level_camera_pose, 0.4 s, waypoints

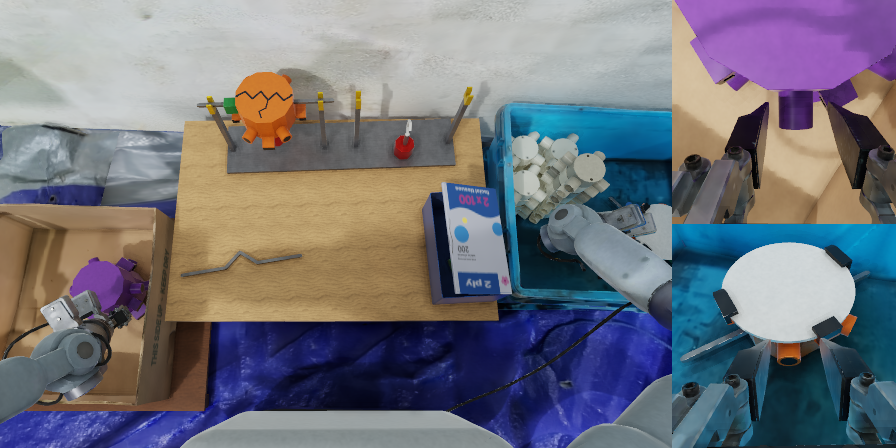R 674 1062 284, 77 63 12, 17 -3 -98, 33. L -491 1031 101, -20 93 32, 85 0 52, 38. Camera 1184, -2 96 28, 100 2 0
R668765321577563512517497402033 L377758275480593532585500552038

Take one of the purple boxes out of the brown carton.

R666738322576564513517499402034 L376762276480593532585500553000
